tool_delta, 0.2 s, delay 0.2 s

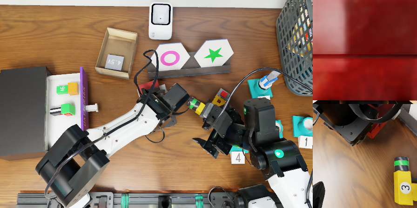R 150 719 184, -59 70 40, 51 -6 86, 93. L 24 842 235, 5 98 20, 96 -11 28, 37. Camera 900, 2 94 33, 100 -2 0

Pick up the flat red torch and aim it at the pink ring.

R561501495507491460501 L521493472485530532463
